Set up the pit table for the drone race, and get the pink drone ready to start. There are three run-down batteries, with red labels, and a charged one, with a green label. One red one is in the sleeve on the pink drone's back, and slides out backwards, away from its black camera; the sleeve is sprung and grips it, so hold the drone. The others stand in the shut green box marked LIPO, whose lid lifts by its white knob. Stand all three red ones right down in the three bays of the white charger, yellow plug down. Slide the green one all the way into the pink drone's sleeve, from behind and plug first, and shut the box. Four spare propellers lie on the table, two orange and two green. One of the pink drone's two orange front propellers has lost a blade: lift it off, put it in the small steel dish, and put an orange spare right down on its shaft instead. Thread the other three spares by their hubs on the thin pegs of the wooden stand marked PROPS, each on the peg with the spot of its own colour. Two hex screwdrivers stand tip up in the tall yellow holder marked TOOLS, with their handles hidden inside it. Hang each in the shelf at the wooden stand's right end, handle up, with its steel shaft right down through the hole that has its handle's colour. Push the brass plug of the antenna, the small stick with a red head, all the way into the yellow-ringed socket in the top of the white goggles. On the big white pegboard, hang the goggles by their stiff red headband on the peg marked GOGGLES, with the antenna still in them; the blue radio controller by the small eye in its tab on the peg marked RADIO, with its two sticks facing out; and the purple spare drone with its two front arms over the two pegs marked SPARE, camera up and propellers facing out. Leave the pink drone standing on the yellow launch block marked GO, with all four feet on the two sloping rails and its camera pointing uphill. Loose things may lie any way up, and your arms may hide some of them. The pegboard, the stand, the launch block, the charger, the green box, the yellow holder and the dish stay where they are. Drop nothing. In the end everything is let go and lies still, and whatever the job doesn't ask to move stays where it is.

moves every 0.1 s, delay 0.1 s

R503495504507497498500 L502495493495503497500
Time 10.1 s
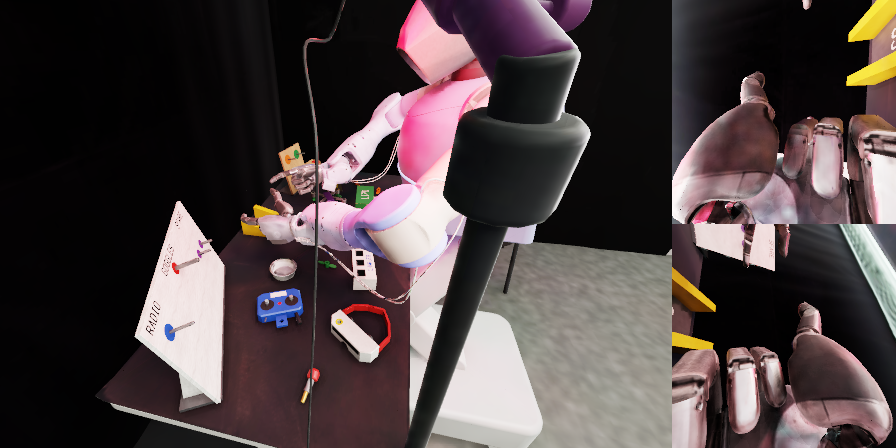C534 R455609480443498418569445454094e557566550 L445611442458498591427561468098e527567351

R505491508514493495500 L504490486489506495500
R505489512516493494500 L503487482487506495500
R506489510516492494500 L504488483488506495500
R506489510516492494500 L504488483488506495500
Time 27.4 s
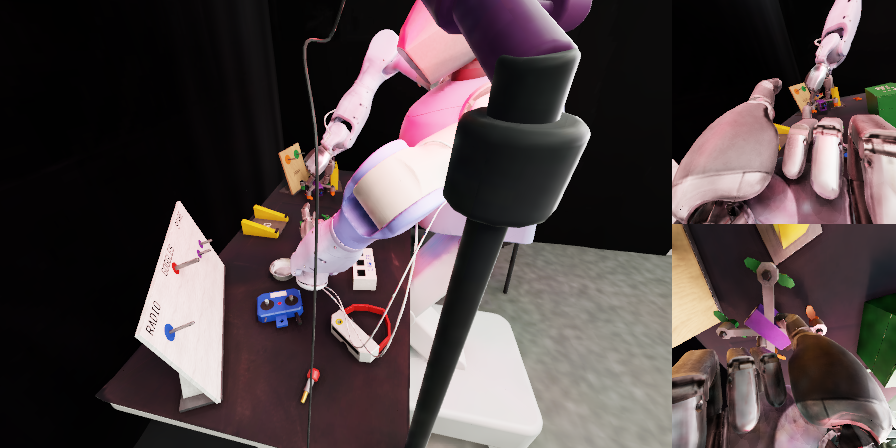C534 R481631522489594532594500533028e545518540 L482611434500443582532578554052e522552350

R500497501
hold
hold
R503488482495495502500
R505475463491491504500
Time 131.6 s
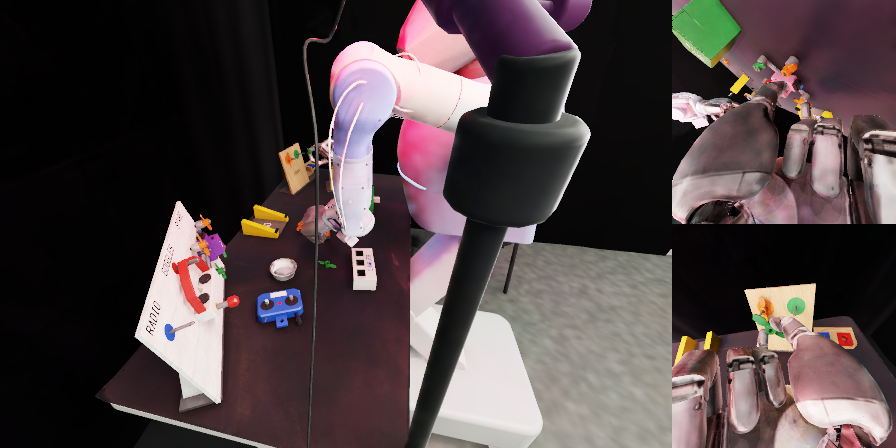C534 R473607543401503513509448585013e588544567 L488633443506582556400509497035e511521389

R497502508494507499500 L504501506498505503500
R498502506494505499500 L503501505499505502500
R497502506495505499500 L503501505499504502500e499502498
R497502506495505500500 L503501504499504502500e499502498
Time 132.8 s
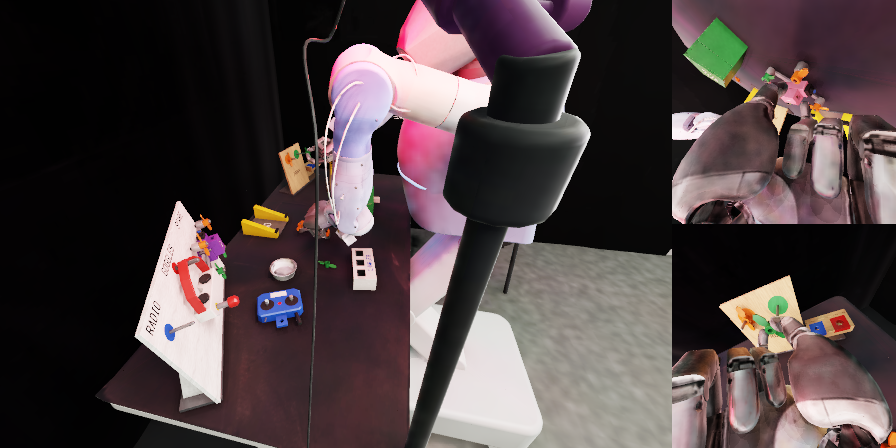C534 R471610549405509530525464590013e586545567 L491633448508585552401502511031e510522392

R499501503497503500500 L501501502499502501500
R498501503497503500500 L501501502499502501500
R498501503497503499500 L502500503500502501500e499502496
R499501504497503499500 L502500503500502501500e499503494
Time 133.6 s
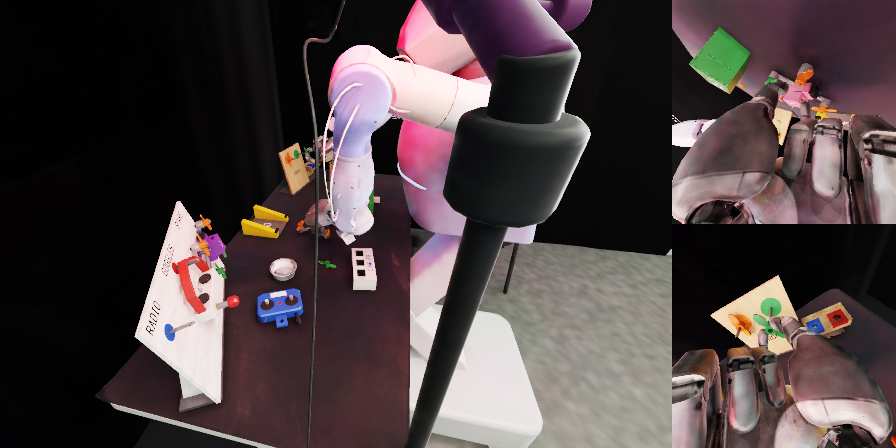C534 R470610551407512536531470590013e585546567 L492634450508586550401500516031e510523392

Re502505500
hold
hold
hold
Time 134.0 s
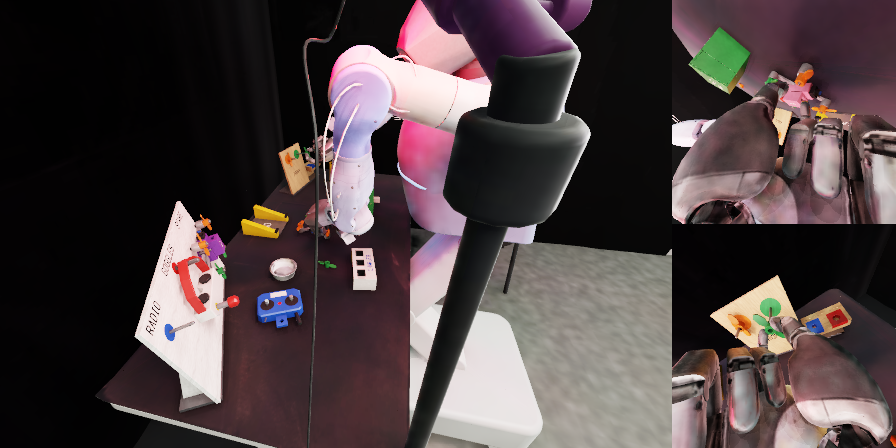C534 R470610552407513536531470590013e586546567 L492634450508586550401500516031e510523392

hold
hold
hold
hold
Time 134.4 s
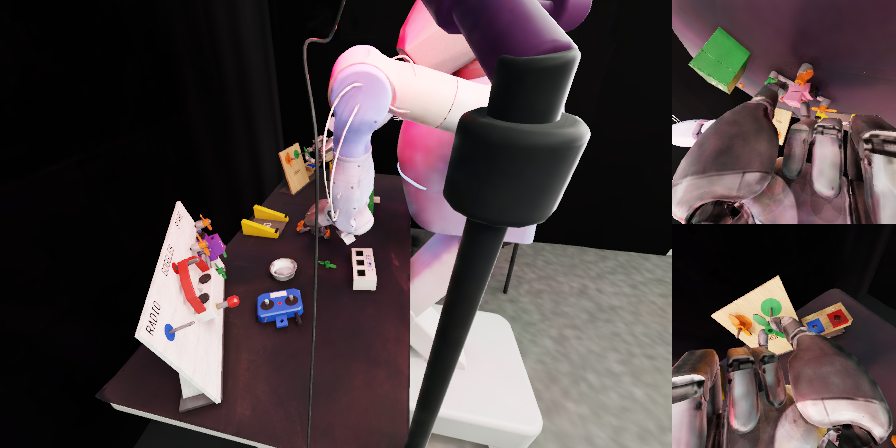C534 R470610552407513536531470590013e585546566 L492634450508586550401500516031e510523392

R498501501501501500500
R497502502502501499500
R498501501
R498500500
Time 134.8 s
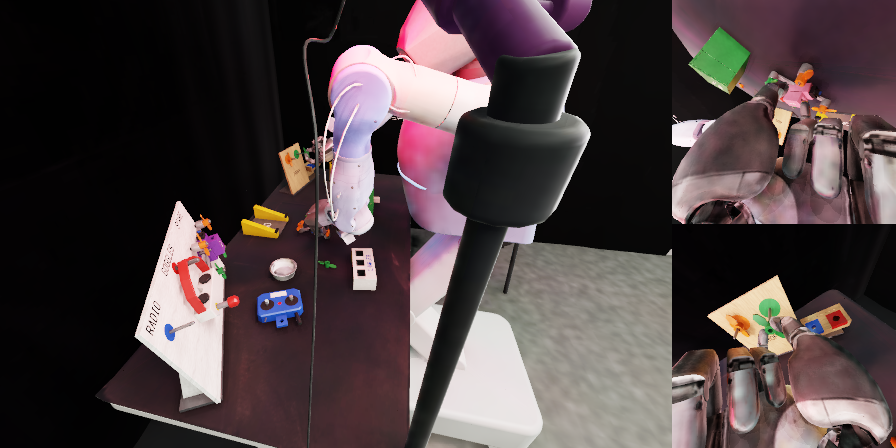C534 R469611552408513537531468590013e585547566 L492634450508586550401500516031e510523392

R498500501
R497500501
R496500501
R496501501
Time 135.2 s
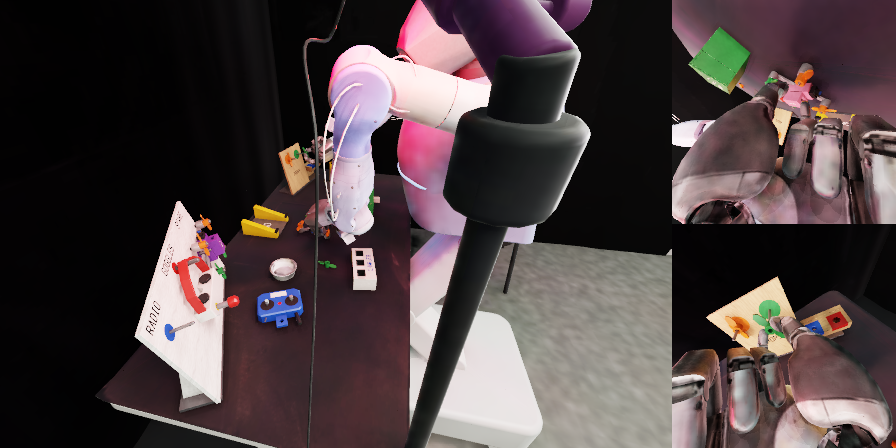C534 R468611553408513537531468590013e584547566 L492634450508586550401500516031e510523392

R497501501
Re501505500
Re502505500
hold
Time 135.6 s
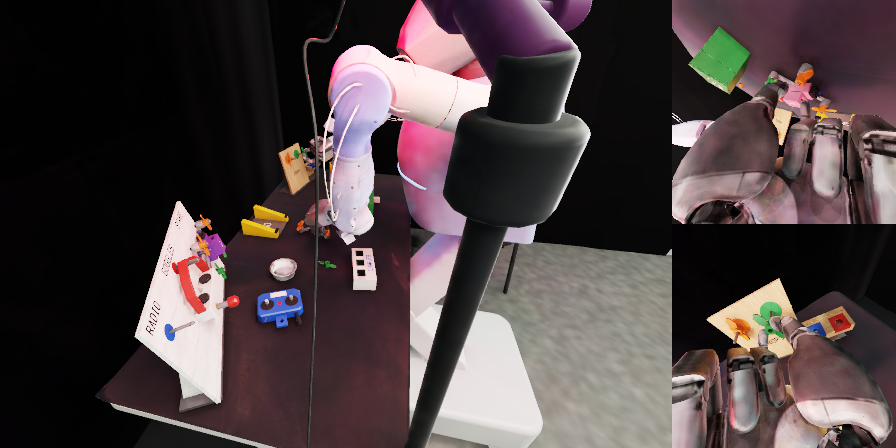C534 R467611553408513537531468590013e584548566 L492634450508586550401500516031e510523392

hold
hold
hold
hold
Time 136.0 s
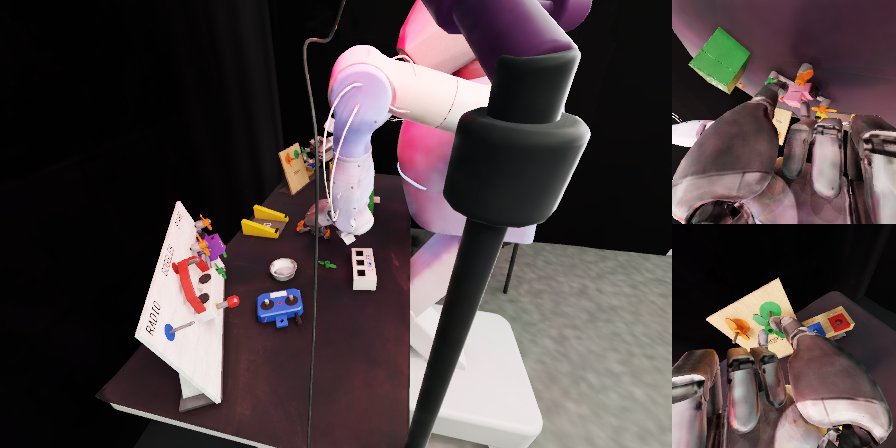C534 R467611553408513537531468590013e584548566 L492634450508586550401500516031e510523392

R499501500
R497501501
R496501501
R497501501
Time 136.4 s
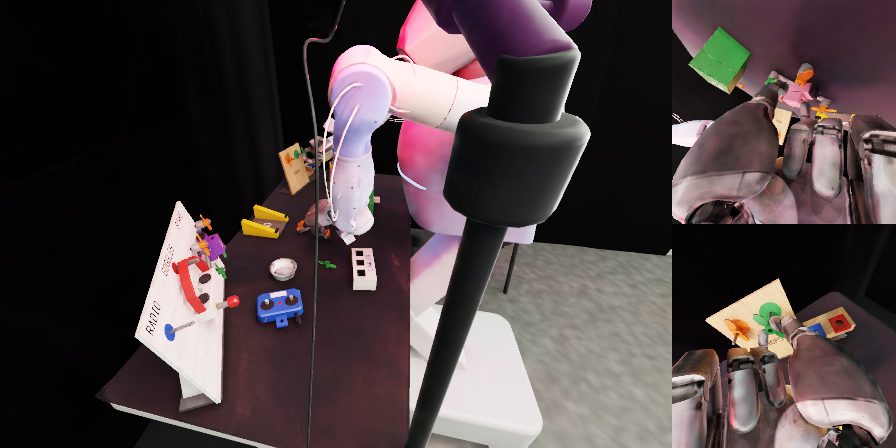C534 R466612553408513537531468590013e583548566 L492634450508586550401500516031e510523392

R497501501
R496502502
R496502501
R497501501
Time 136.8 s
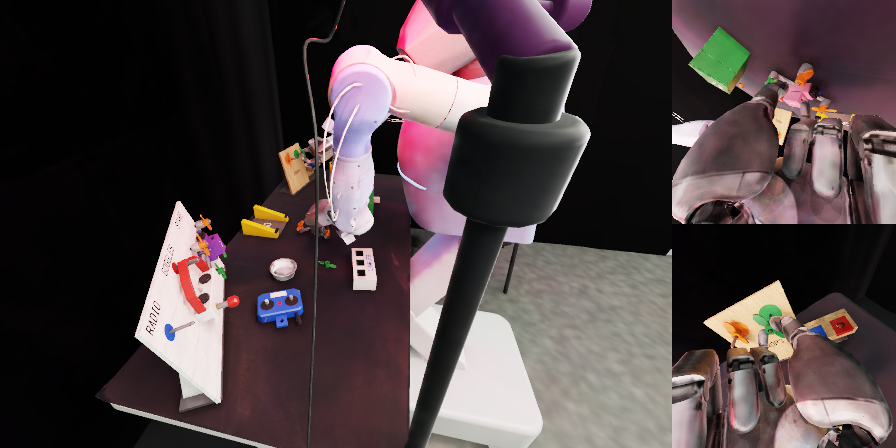C534 R465612554408513537531468590013e582549566 L492634450508586550401500516031e510523392

R497501501e500507499
R497501501e500507499
R497502502
R496502502
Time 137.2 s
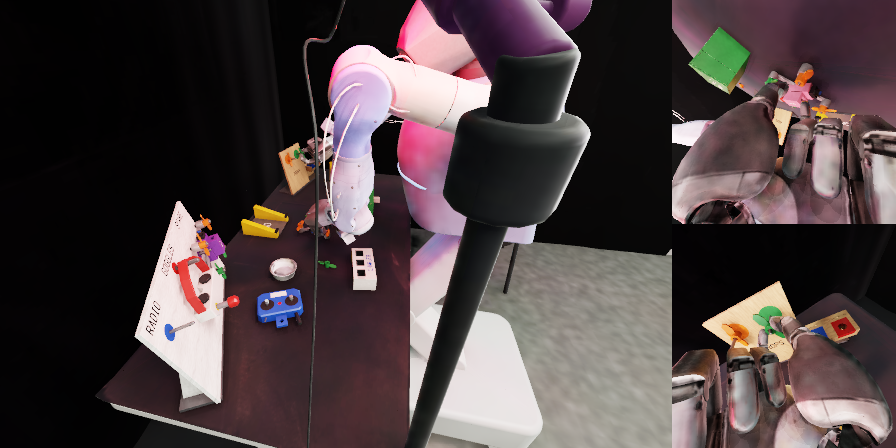C534 R463612555408513537531468590013e581550565 L492634450508586550401500516031e510523392

R496501501
R497501501
R497502501
R497502501
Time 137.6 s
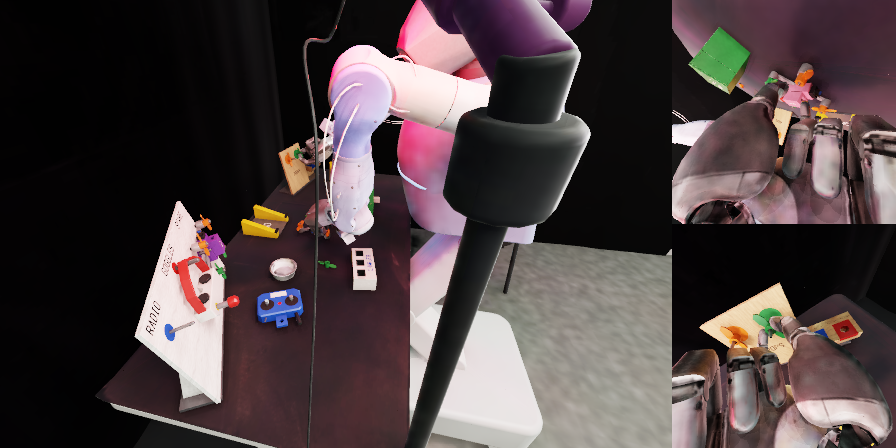C534 R462613555408513537531468590013e580551565 L492634450508586550401500516031e510523392

R497501501
R496501501e500507499
R496502501e500508499
R497502501
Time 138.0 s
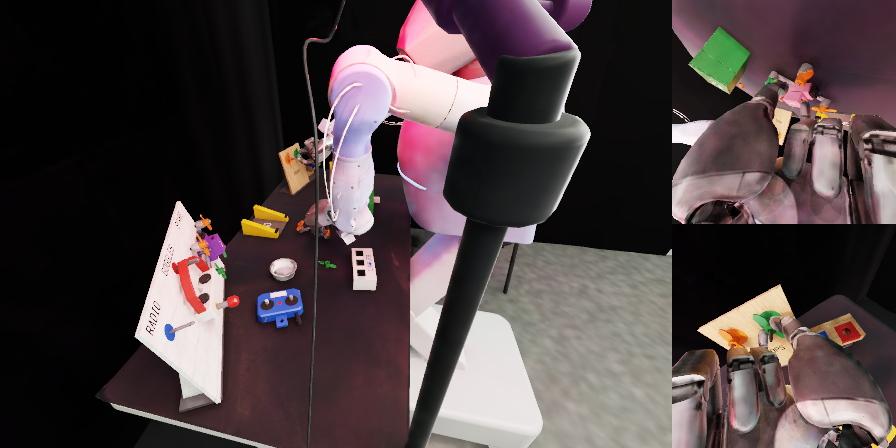C534 R461613556408513537531468590013e579552564 L492634450508586550401500516031e510523392

R498501501
hold
hold
hold
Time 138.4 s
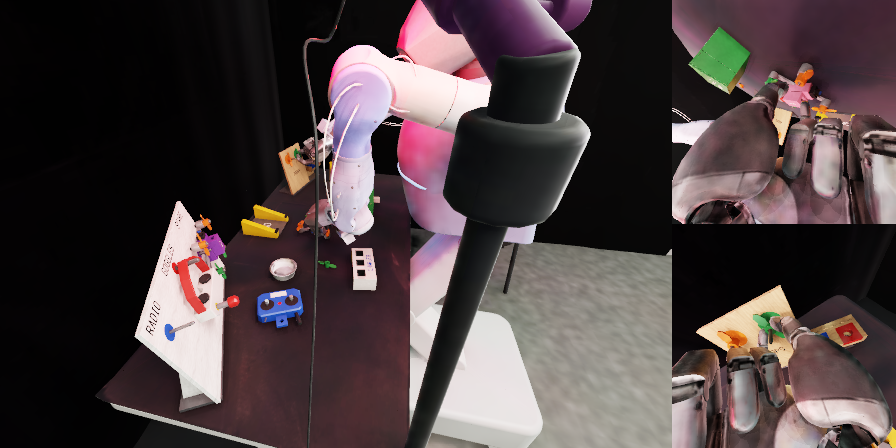C534 R460613556408513537531468590013e579553564 L492634450508586550401500516031e510523392

R500500500500500500519
R501500499500500500519
R501500499500500500510
hold
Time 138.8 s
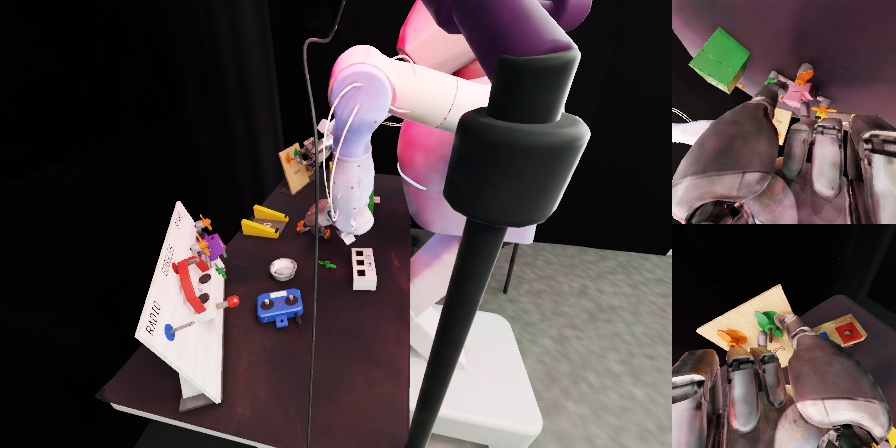C534 R460613556408513537531468590026e579553564 L492634450508586550401500516031e510523392

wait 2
L500505502500502501500
L500511504
L500514504500502500500
L500509503
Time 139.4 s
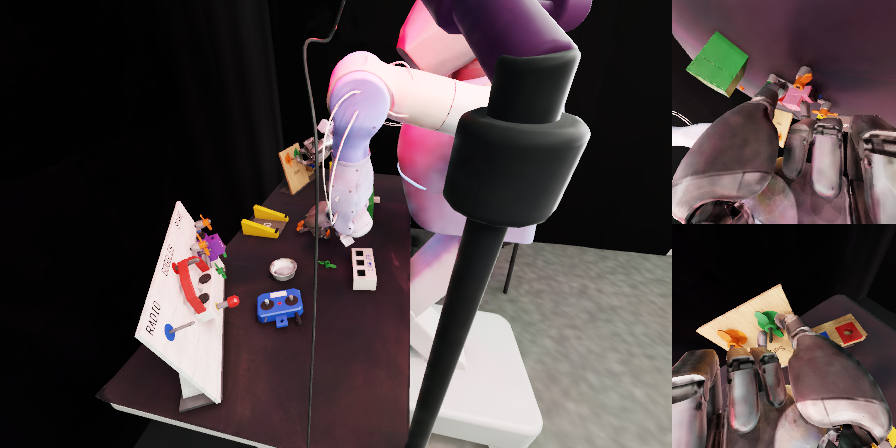C534 R460613556408513537531468590026e579553564 L492638451508587549402499518031e509526392

L501508503
L501509504e498513492
L502509503e498513490
L500506501
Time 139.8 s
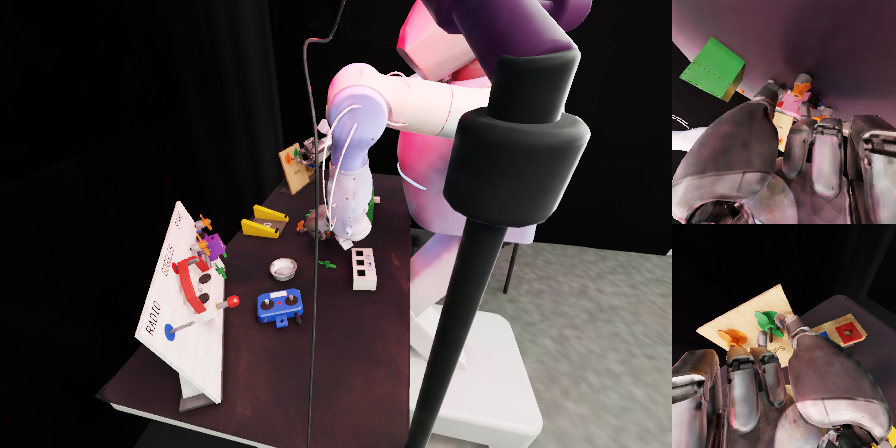C534 R460613556408513537531468590026e579553564 L492641452509586549402499519031e509531391

L500504501
L500502501500500500488
L501501500500501500488e500502495
Le500502494
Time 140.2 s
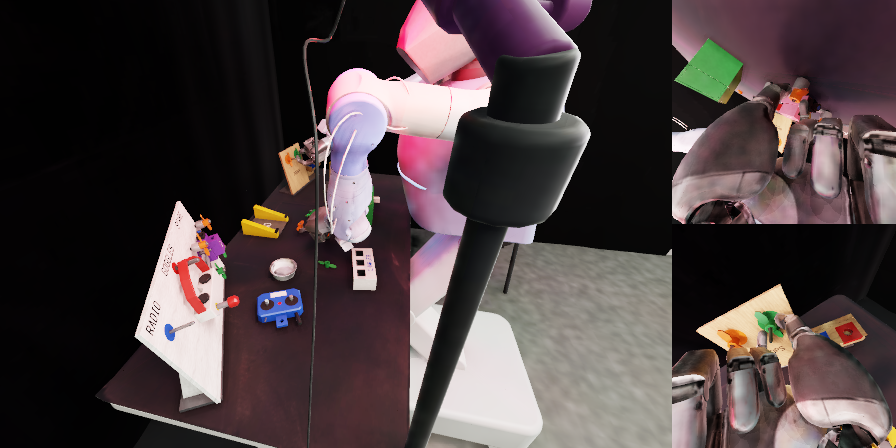C534 R460613556408513537531468590026e579553564 L492642453509586549402499520018e509532390

hold
hold
hold
hold
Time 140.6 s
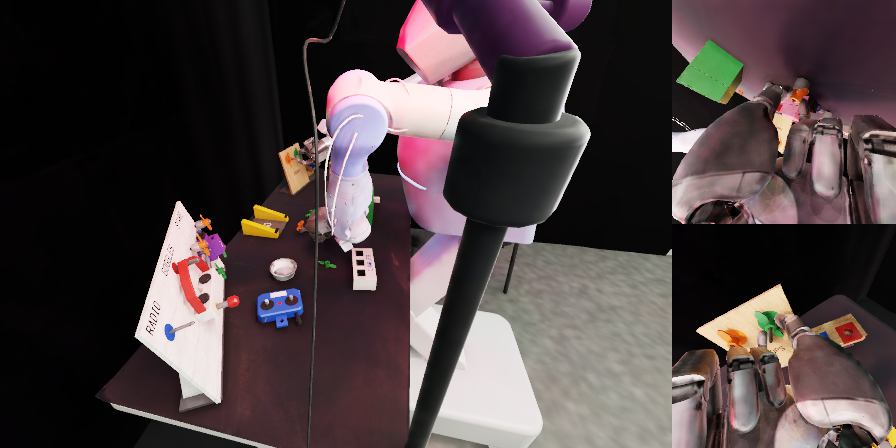C534 R460613556408513537531468590026e579553564 L492642452509586549402499520018e509532389

L500500500500500500490
L500500500500500500490
hold
hold
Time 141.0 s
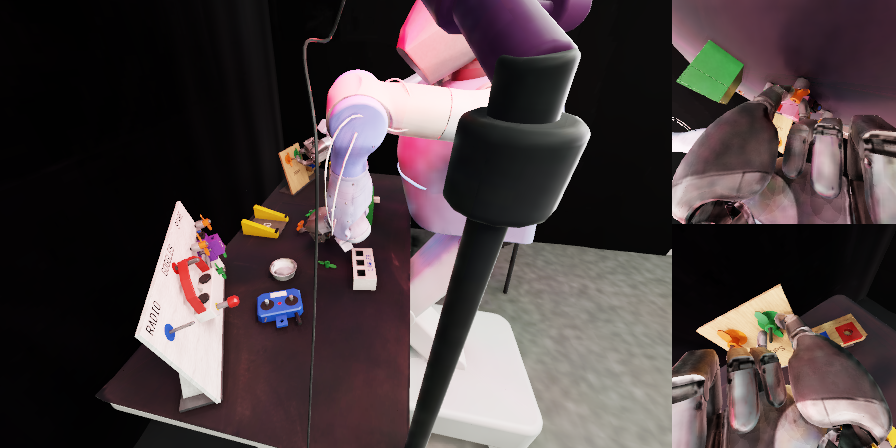C534 R460613556408513537531468590026e579553564 L492642452509586549402499520015e509532389

hold
L500493500500500500504
L500486500
L499480500
L499477500e503483486
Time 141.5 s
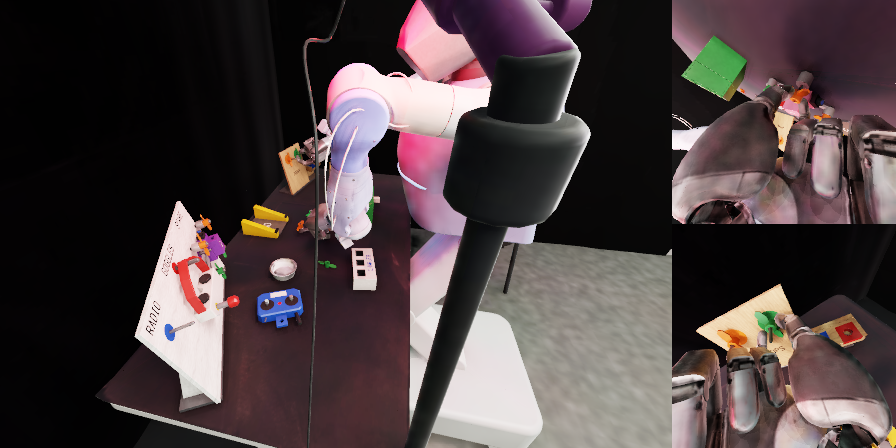C534 R460613556408513537531468590026e579553564 L492636453510586549402499520015e509528387

L499486500e502491487
L499496500
hold
hold
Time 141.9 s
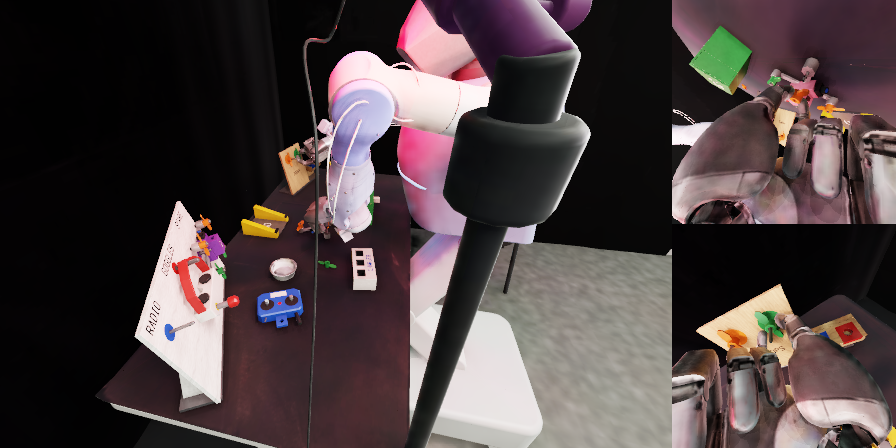C534 R461613556408513537531468590026e580553565 L492634452509586550402499519015e510525384

R505499498 L497501495500498500500
R510498496 L493501490500496500500
R512498496 L491500488500495500500
R512498496 L491500489500495500500e501504481
R512498496 L491500489500496500500e502506478
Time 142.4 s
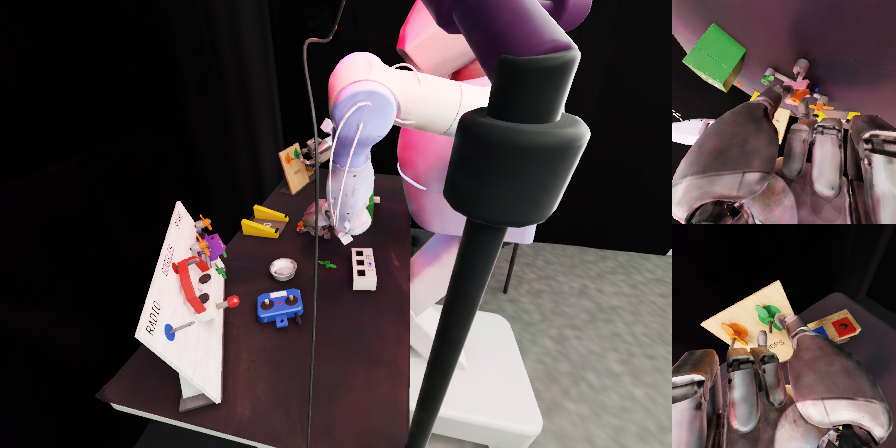C534 R465612554408513537531469590026e583552565 L489634448506586550401499514015e510526381

R512498496 L491500488500496500500
R507498497 L494500493
R503499499 L494500492500497500500
R502499499 L492500490501496500500e503505482
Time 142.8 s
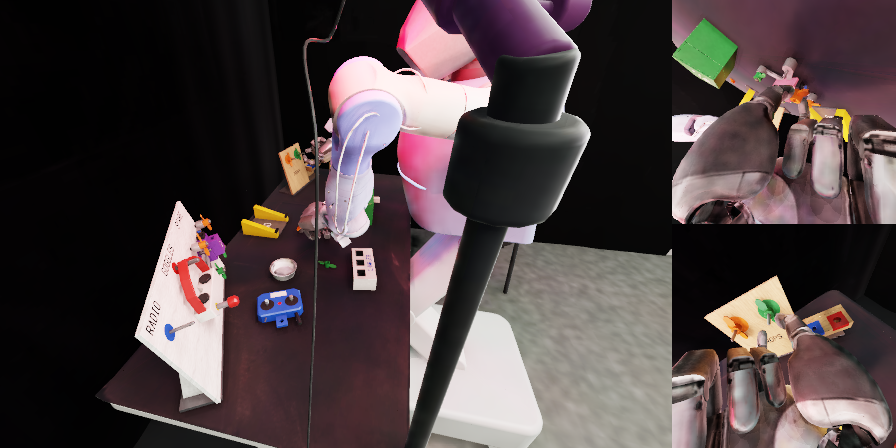C534 R469612553408513537531468590026e586551566 L486634444504586550400499509015e511528374

R502498499 L491500489501495500500e504507479
R502498499 L491501488500495499500
R502498499 L492500489500496500500
R502498499 L492500489500496500500
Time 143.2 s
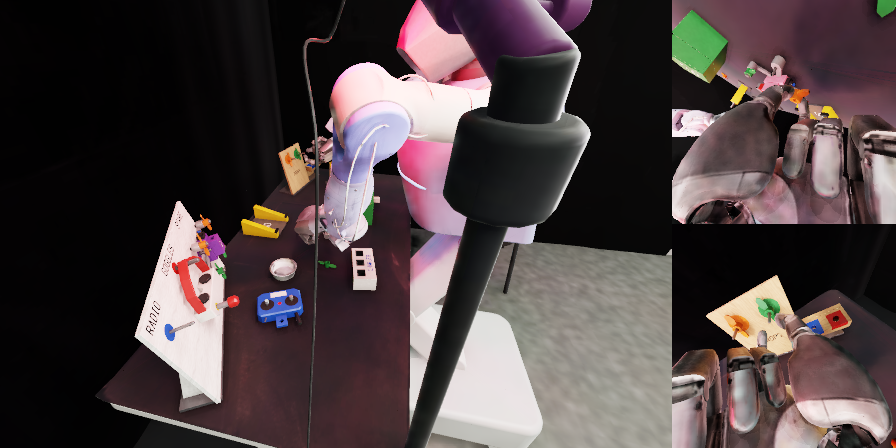C534 R469611552408513537531468590026e587551566 L482634440501586551400499503015e512529369

R502498500e505504500 L491500488500496500500e505506482
R502498500e505504500 L491500488500496500500e506508479
R502500499 L495500492500497500500
R502500499 L495500494500497500500
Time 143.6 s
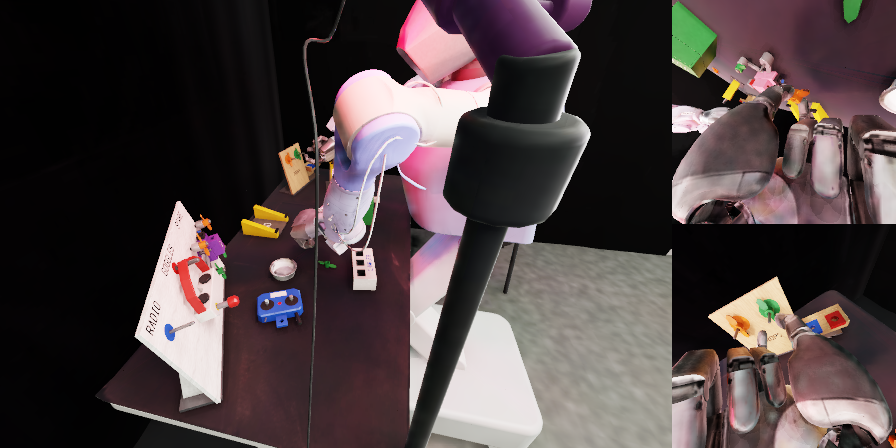C534 R470610552408513537532468589026e588551566 L479634435498586551400500498015e514531363

R502499498 L492500491500496500500
R502498498 L491500488500495500500e506507484
R502498499 L492500488500496500500e507508482
R502498500 L491501488500495500500
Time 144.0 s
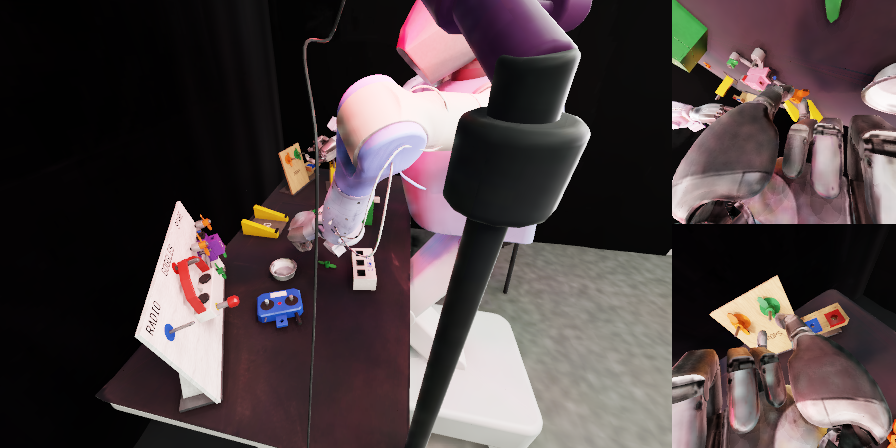C534 R471610551408513537531468590026e589551566 L476634431495586550400500491015e516532359

R502498500 L491500489500496500500
R502498499 L492500489500496500500
R502498499 L492500489501496500500e507507487
L494500493e507508487
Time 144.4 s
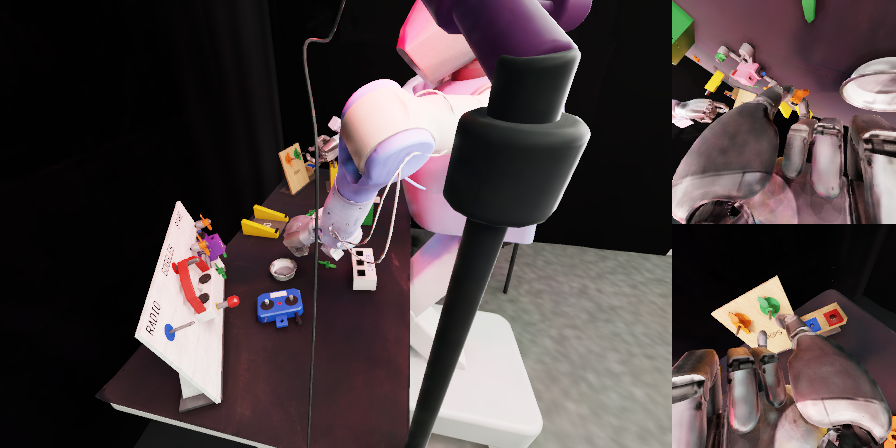C534 R472610551408513537531468590026e590550567 L472634426492586550401500485015e517534355

R501499500 L494500492500497500500
R502498499 L493500490500496500500
R502498499 L492500488500495500500
R502498499 L491500489500496500500
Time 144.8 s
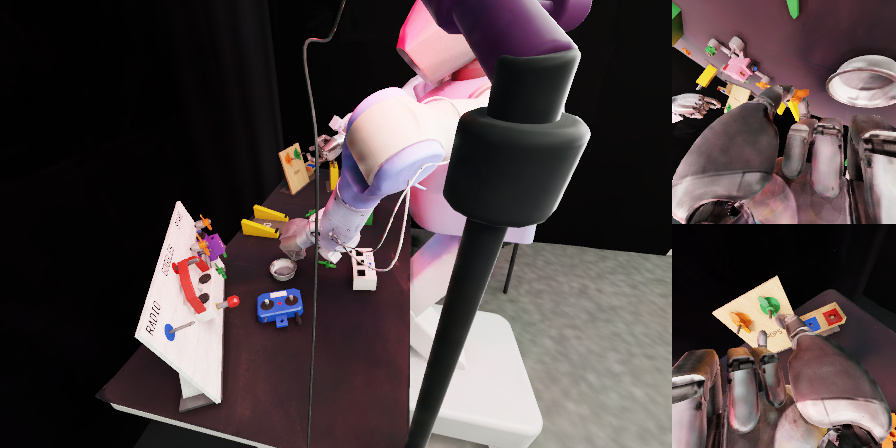C534 R473609551408513537531468590026e591550567 L470634423490586550402500480015e519535352

R502498499 L492500490500496500500e506506490
R501498500 L493500491500496500500e506507490
R501499500 L494501491500497500500
R501499499 L494500493500498500500
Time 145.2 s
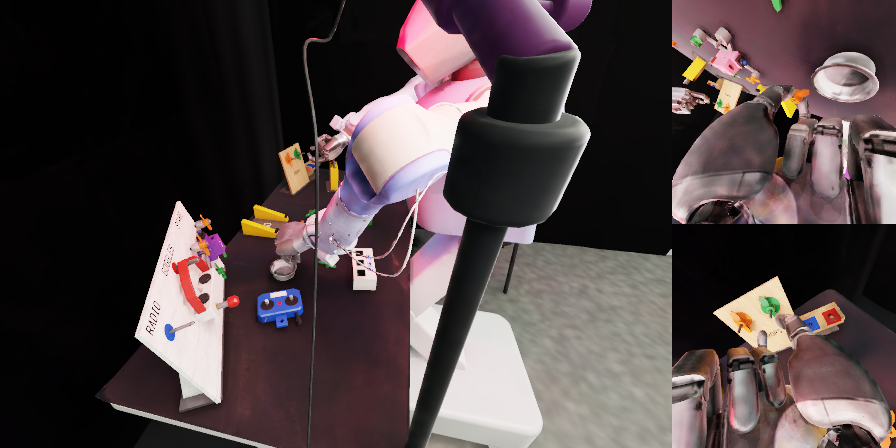C534 R474608551408513537531468590026e591549567 L466634419487586549403499475015e521537349

R501499499 L495500494500497500500
R501499500 L496500494
L497500496
R501499500 L497500496500498500500
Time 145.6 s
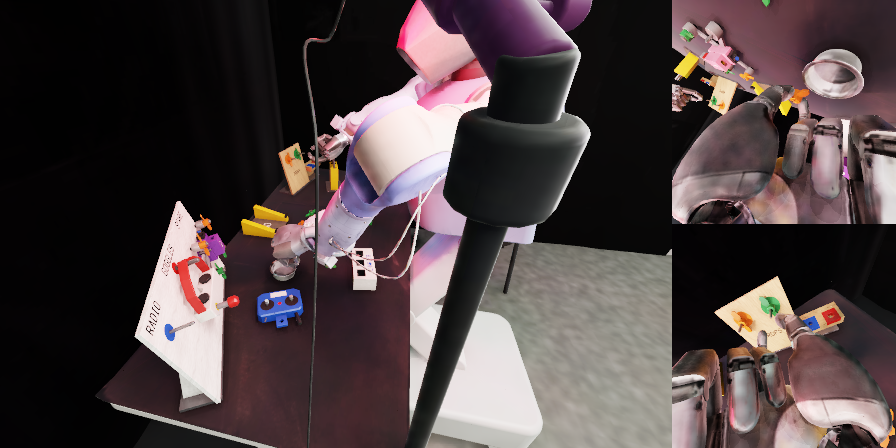C534 R474608550408513537531468590026e592549567 L465634416486586549404499473015e522537348

L497500496e504505494
R501499500 L496500496500498500500e504505494
L497500495
R500499499 L498500497
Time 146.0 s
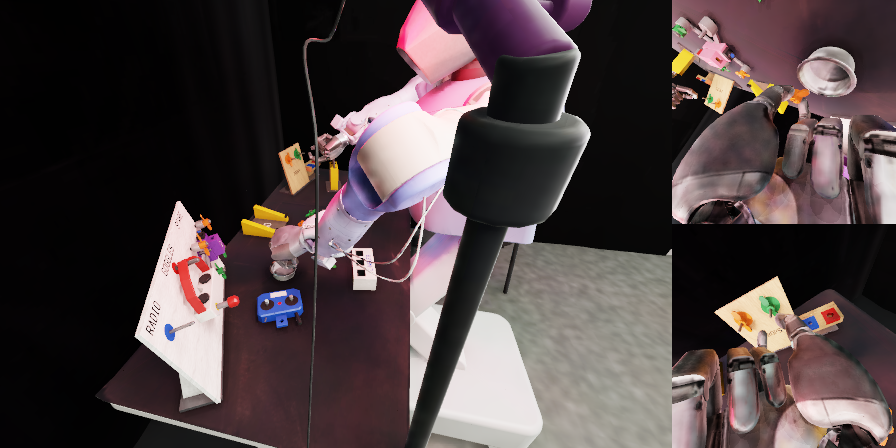C534 R474608550408513537531468590026e592549567 L463634415484586548405500470015e523538347

R500499499 L497500497501499500500
L497500497
R501499500e503504500 L498500497500498500500
Re503504500 L498500497
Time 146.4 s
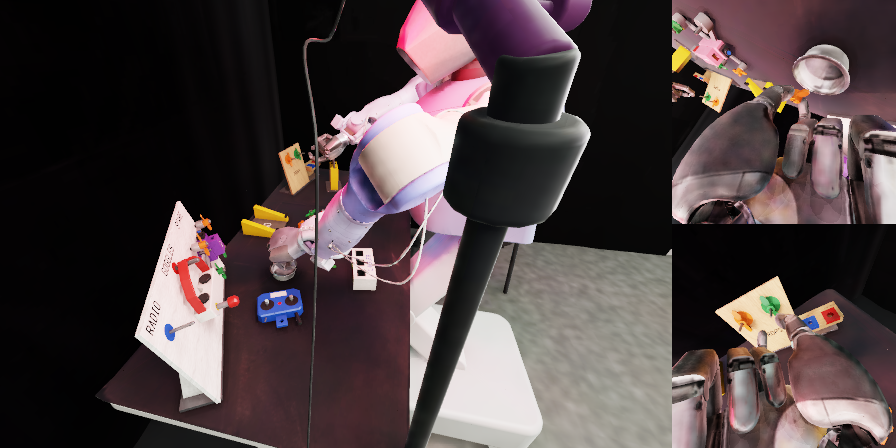C534 R474607550408512537532469589026e593549567 L462634413484586548405500468015e523539346

L498500497
L498500497500499500500
R501499499 L498500498
L497499497500499500500
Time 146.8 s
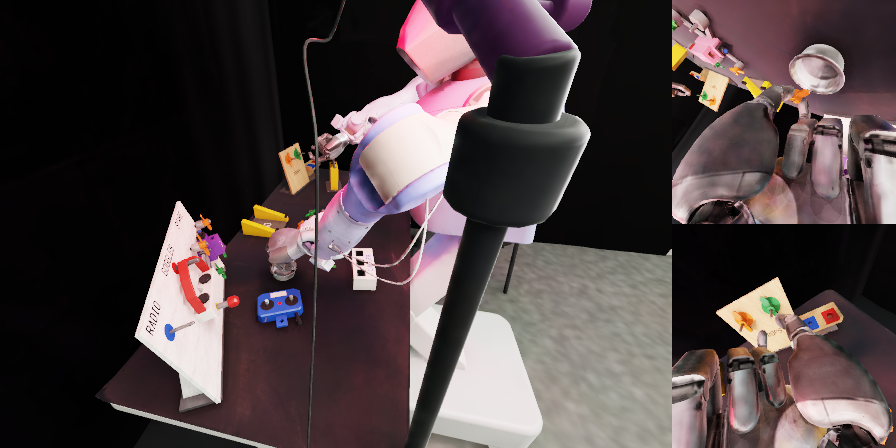C534 R475607550408513537531468590026e593550567 L461634412483586548406500467015e523539346

L497499497500499500500
R501500500 L498500498
Le502504497
Le502504497
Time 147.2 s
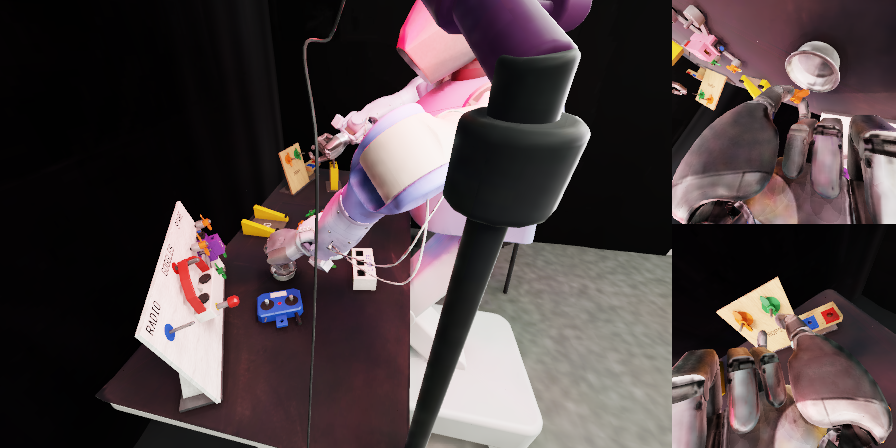C534 R475607550408513537531468590026e593550567 L461634411483586548406500466015e523539345

hold
hold
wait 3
L499503500
L499506500
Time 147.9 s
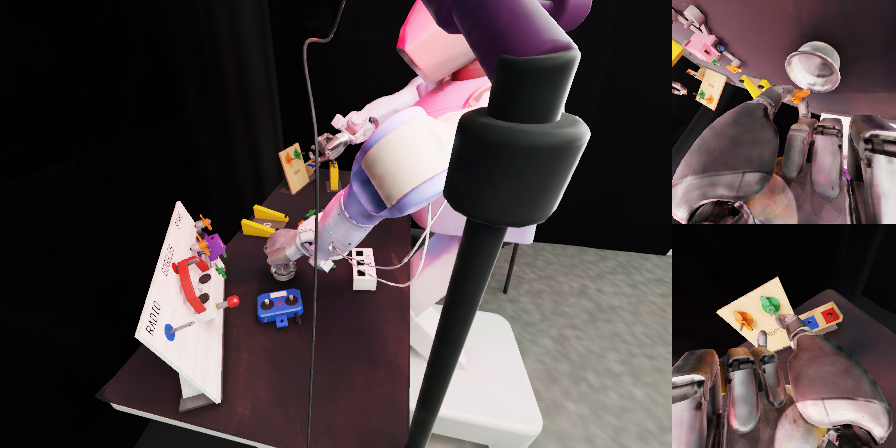C534 R475607550408513537531468590026e593550567 L460635411482586548406500466015e524540345

L500506501
L499505501
L499505501
L499505501
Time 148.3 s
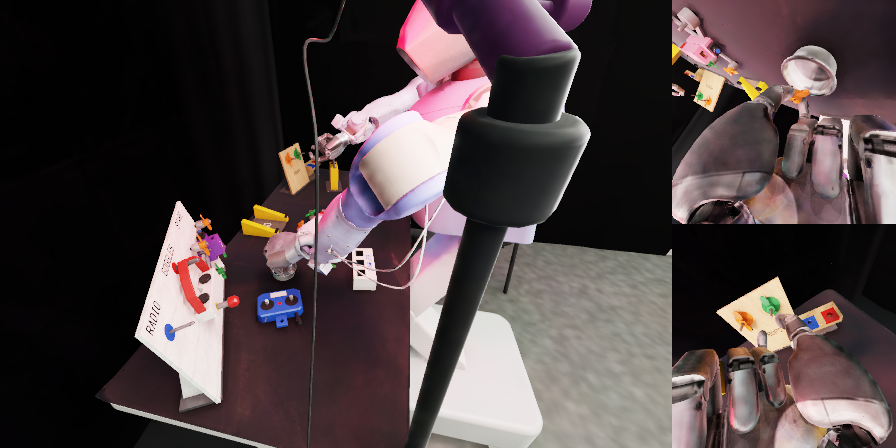C534 R475607550408513537531468590026e593550567 L460638411482586548406500466015e523541346

L500504500
L500503500500499501500
L500503501
L500504501
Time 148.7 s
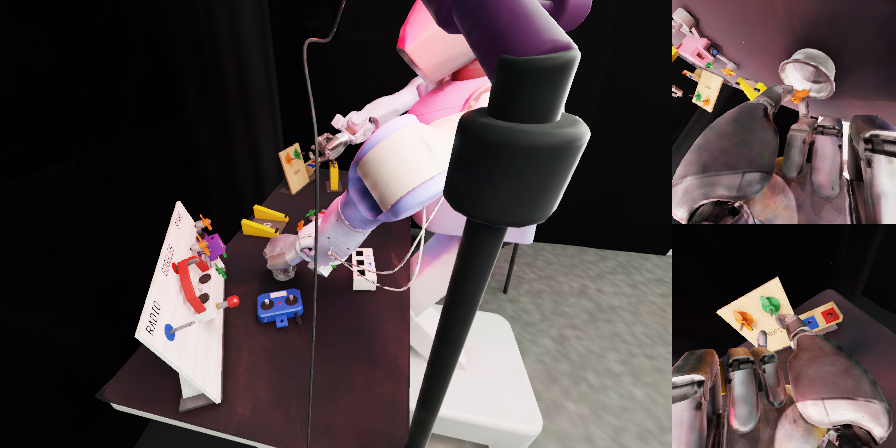C534 R475607550408513537531468590026e593550567 L460639411481586547406499465015e523543347

L500504500e503506497
L500504500e503507497
L501505498
L500504500
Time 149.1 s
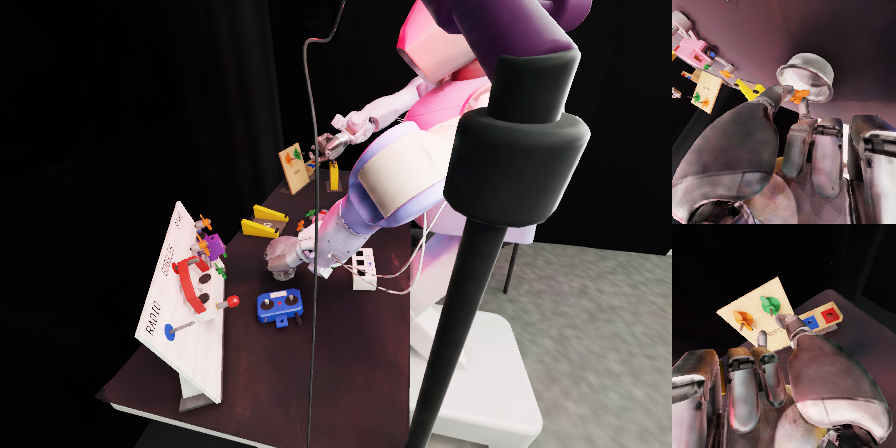C534 R475607550408513537531468590026e593550567 L460641411481586547406499465015e523545347

L500503501
L500503501
L500504500
L500502500
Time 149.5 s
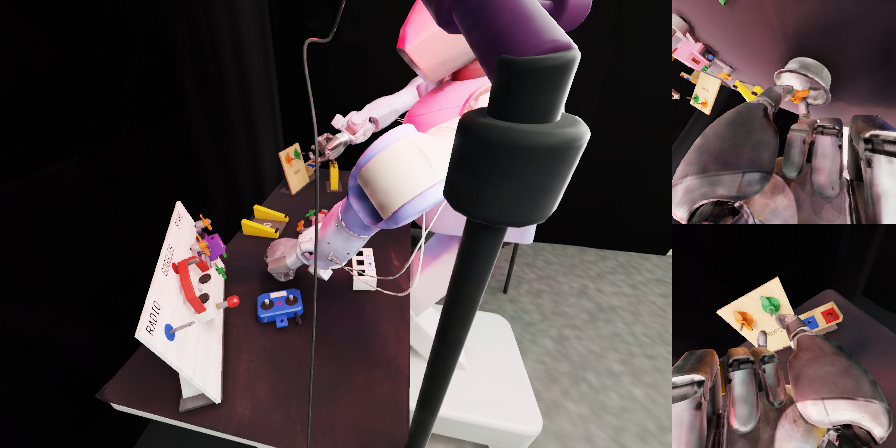C534 R475607550408513537531468590026e593550567 L460642411481586547406499465015e523545347

hold
hold
hold
L501500501501501500514
L501499501501500500512
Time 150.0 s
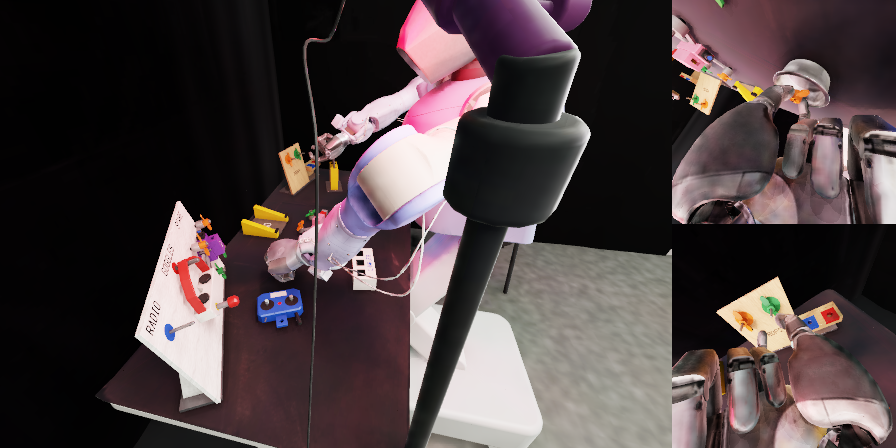C534 R475607550408513537531468590026e593550567 L460642411481586548406499466019e523546347

L500500499500500499506
hold
hold
hold
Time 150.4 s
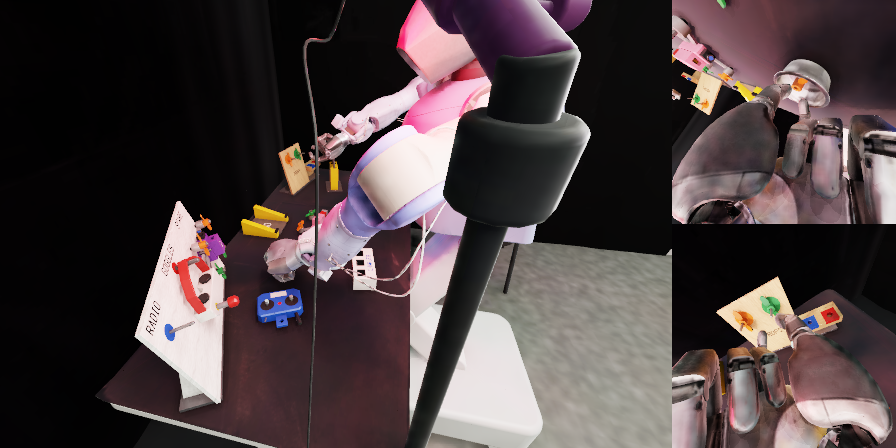C534 R475607550408513537531468590026e593550567 L460642411482586548406500466021e523545347

hold
R499500494507497503500 L500494501
R499499489515494506500 L500489501
R499500487516494506500 L500487500
R498500487516494506500 L500487500
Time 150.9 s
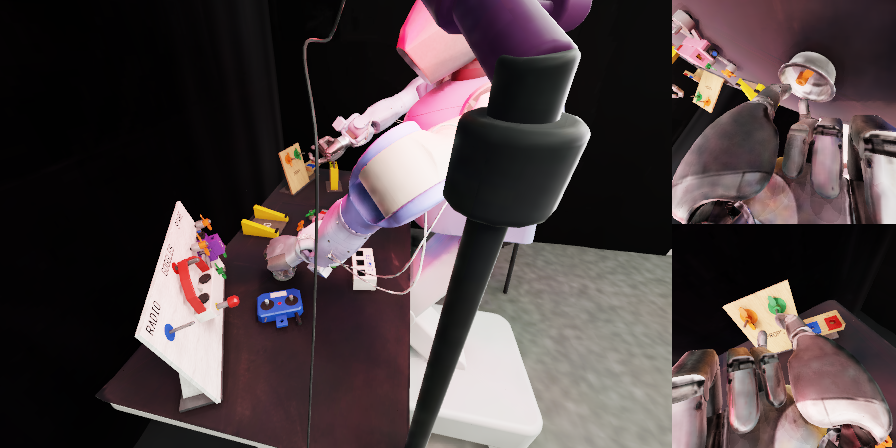C534 R475607546405498530527453584026e592551567 L460637412482586548406500466021e524543346

R498500488514494506500 L501490502500501500500
R499500489512495505500 L502493504
R499499489513495506500 L504496507501503500500
R498499487515494507500 L505497510502505500500
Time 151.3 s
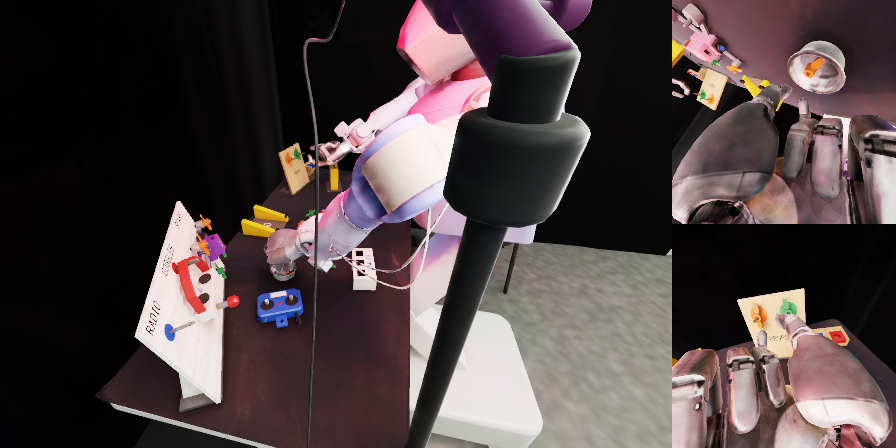C534 R474607541403484520525438574026e590553566 L461635414484585550405500469021e524542345

R498500486516494506500 L505497511503505500500
R499500486516494506500 L505497512503505500500
R499500487516493507500 L506498511502504500505
R498500487516493507500 L506498511502504500505
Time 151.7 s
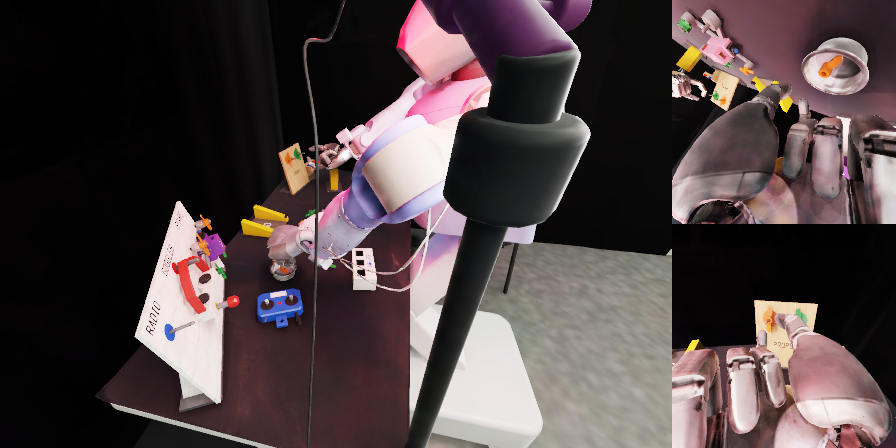C534 R473607535404471504525424559026e588555566 L463633419487583554403501475024e524542345

R498499487515494506500 L505499511502504500500
R498499487515494506500 L504500510502504499500
R498499487516494507500 L504500510502504499500
R498500487516494507500 L505500509501504500500
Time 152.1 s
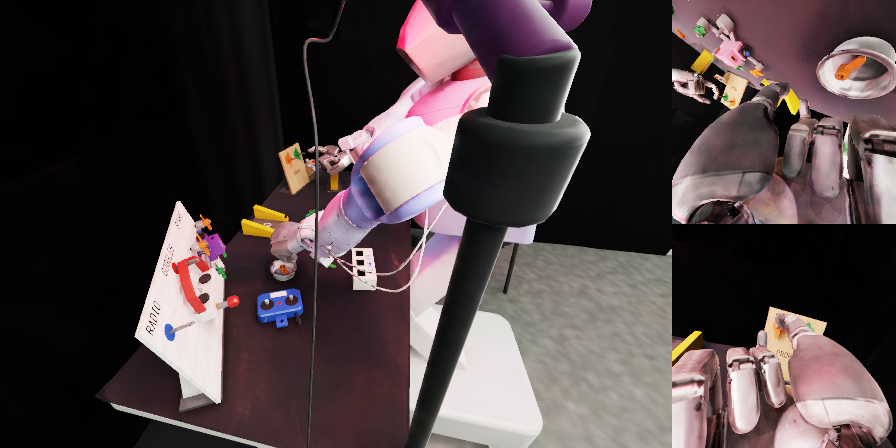C534 R473606529408463488529414542026e585557565 L465633423490582557402502481025e523543346

R498500487516493506505 L505501510501504500500
R498499487516493506505 L505501510502504500500
R498499487516494506500 L504500510502504500505e501506500
R498500487516494506500 L504500510502504500505
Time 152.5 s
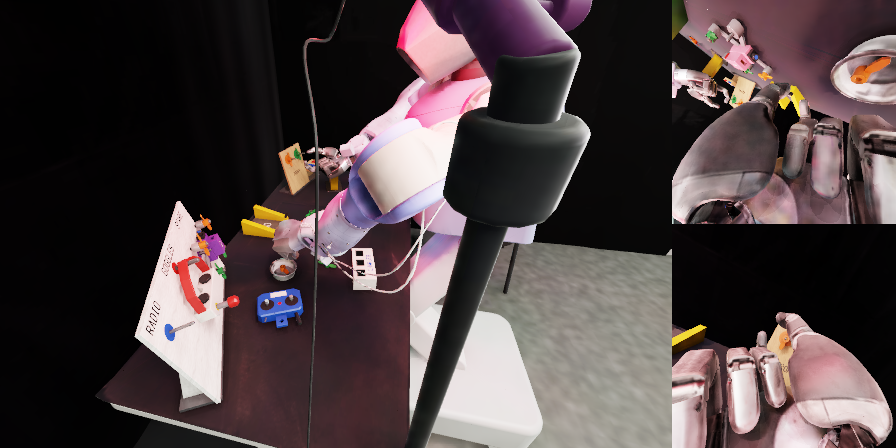C534 R472606524413460471533409525030e583558564 L467633427493580559401502486027e523544347

R498500487516493506500 L505501509502504500500
R498500487516493507500 L505501509502504500500
R498500488516494507500 L504500509502504499500
R499500487516494506500 L504500510501504499500
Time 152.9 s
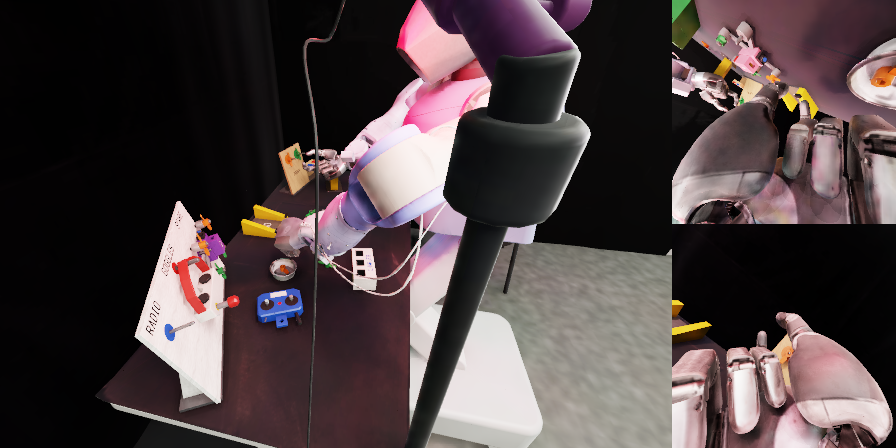C534 R471606517422461451542409504030e580559563 L469633431497578562400502493029e522546347

R499500487516494506500 L505500510501504500500
R498500487515494506500 L505500510502504500500
R498500487515494507500 L504501510502504500505
R498500488516494507500 L505501510502504500505
